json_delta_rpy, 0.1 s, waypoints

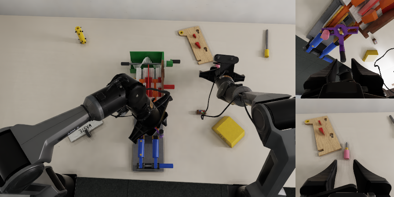R 464 -239 36, 76 -7 -65, -9 -100 0, 34. L 179 -7 170, -14 -36 -92, 79 -61 12, 30. Camera -3 12 840, 38 3 -93, 5 -100 -1

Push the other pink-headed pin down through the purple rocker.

{"right": {"position": {"x": 16.4, "y": -4.4, "z": -12.7}, "rotation": {"roll": 0.0, "pitch": -0.7, "yaw": -1.0}, "grip": 0.37}, "left": {"position": {"x": -6.3, "y": -9.5, "z": -31.2}, "rotation": {"roll": -0.3, "pitch": 0.4, "yaw": 0.1}, "grip": 0.33}}
